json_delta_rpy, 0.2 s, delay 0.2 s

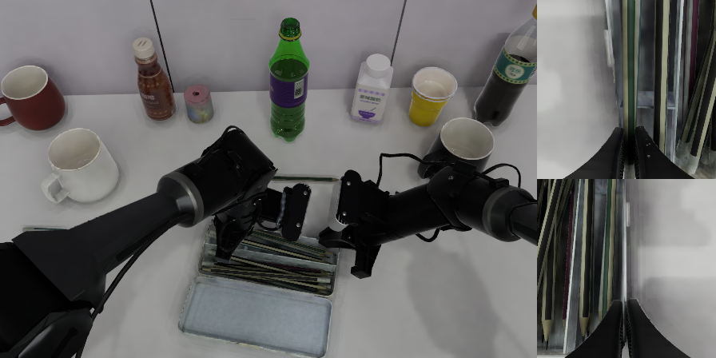R 342 -80 33, 12 65 -75, 98 -19 0, 2. L 359 56 45, 18 9 -98, -96 25 -16, 6. Camera 5 1 713, 55 1 -84, 0 -100 -1

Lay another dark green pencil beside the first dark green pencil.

{"right": {"grip": 0.01}, "left": {"position": {"x": -1.4, "y": 5.4, "z": 4.7}, "rotation": {"roll": -1.2, "pitch": 0.8, "yaw": 0.1}, "grip": 0.01}}
